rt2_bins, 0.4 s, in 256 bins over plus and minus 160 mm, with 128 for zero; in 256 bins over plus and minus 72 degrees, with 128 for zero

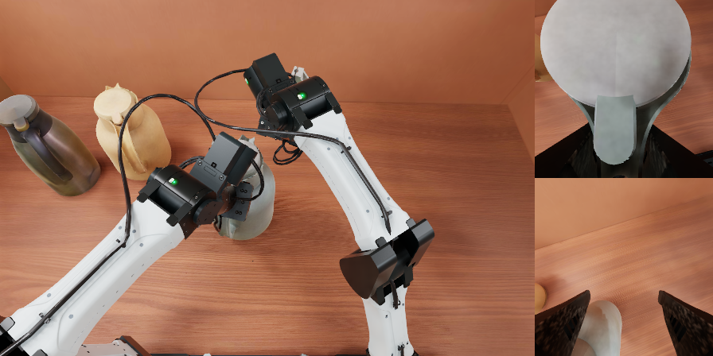R 442 -69 269, 53 -21 -82, -36 -93 1, 93. L 307 66 235, 48 -12 -87, -25 -97 0, 34. Camera 0 7 840, 50 -2 -87, 0 -100 2

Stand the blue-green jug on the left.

0 128 128 128 128 128 128 0 128 128 128 128 128 128 244
